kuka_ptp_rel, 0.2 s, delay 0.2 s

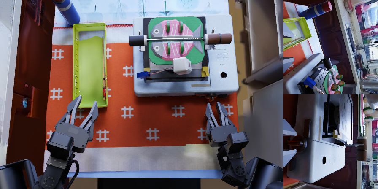R joints -17 -51 95 -88 -43 -43 -51, 334 -207 59, 94 15 -31, 16 -99 0, 25. L joints 6 71 -58 -135 34 -2 51, 321 173 212, 91 -24 -34, -31 -94 -16, 36. Camera 230 11 843, 19 2 -98, 1 -100 -2

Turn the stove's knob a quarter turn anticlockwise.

R: PTP_REL {A1 -0.33, A2 0.36, A3 -0.17, A4 0.59, A5 -0.67, A6 0.13, A7 0.66}
R: GRIP(22.2)
L: GRIP(36.2)
